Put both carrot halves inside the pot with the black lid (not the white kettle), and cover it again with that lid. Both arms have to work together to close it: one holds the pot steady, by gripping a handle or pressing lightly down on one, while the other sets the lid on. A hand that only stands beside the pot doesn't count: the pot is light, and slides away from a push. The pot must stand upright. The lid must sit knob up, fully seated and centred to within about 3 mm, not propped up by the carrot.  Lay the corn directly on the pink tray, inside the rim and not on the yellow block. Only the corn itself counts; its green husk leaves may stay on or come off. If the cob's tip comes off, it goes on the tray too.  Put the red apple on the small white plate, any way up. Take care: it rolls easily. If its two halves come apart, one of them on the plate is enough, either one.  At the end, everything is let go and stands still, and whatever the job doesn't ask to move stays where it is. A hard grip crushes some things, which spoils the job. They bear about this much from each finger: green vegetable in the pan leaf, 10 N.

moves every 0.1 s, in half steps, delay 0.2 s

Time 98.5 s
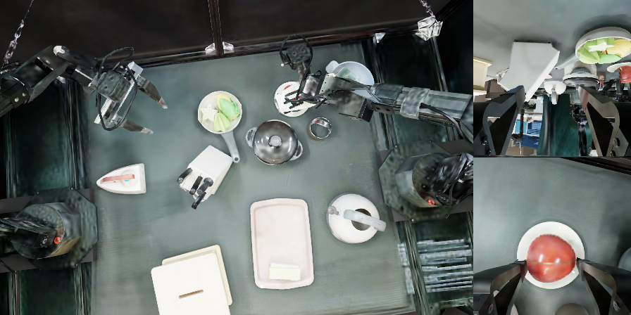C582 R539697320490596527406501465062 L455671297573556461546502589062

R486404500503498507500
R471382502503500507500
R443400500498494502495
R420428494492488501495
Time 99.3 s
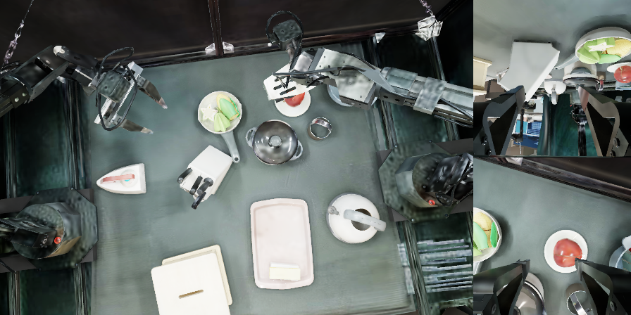C582 R528676320491597521409500459058 L455671297573556461546502589062

R407476488488484496495
R427478489492488499500
R427478487492488499492
R419476490490486499493
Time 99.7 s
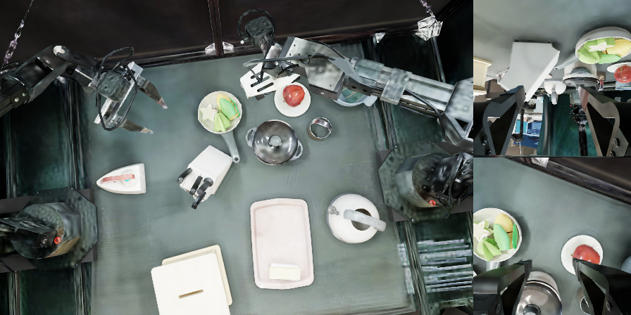C582 R516675319494599514411501454051 L455671297573556461546502589062

R409476488488484496500
R431476488492488499500
R429486485490486500495
R425496487488484498495
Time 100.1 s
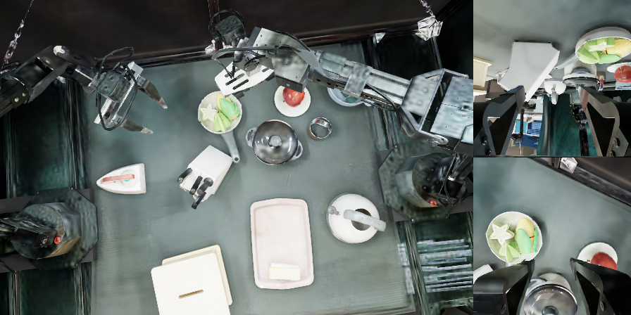C582 R504674318497600507415501448045 L455671297573556461546502589062

R439496489490486499500
R457506488496492501500
R467514491499494504500
R471516492501496506500
